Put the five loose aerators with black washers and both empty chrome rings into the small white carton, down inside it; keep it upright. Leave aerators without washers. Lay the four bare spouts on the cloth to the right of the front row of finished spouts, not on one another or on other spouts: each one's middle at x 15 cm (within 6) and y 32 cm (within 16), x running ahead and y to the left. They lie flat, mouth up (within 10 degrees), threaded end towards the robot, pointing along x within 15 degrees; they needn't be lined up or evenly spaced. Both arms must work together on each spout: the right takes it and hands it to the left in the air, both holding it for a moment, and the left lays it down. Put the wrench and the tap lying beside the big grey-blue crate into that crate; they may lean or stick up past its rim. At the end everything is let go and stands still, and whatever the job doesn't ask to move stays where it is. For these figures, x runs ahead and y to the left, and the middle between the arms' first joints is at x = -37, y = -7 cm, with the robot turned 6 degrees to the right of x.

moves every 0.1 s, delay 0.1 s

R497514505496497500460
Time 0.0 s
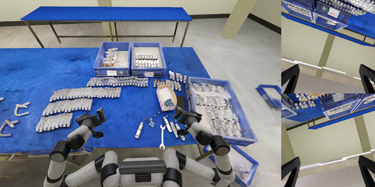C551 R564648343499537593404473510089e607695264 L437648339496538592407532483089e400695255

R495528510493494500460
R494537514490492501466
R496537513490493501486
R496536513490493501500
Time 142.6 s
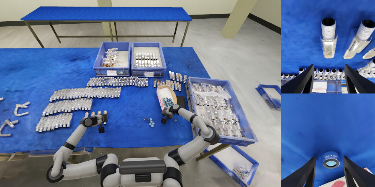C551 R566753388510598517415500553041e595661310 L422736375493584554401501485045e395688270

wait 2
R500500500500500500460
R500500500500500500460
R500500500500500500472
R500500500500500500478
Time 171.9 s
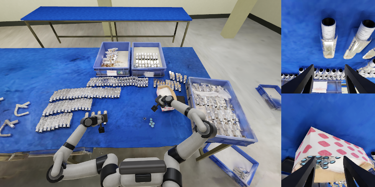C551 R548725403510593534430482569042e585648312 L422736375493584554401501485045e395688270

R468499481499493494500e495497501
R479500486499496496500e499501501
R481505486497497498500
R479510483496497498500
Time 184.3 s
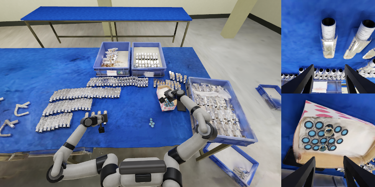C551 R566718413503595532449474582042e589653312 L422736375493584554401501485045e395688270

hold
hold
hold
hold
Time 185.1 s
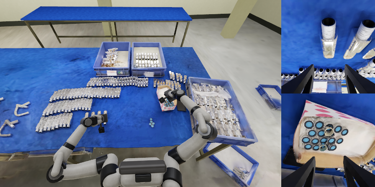C551 R566718413503595532449474582042e589653312 L422736375493584554401501485045e395688270

hold
hold
hold
hold
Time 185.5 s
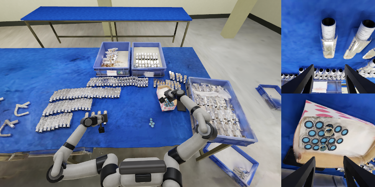C551 R566718413503595532449474582042e589653312 L422736375493584554401501485045e395688270

done
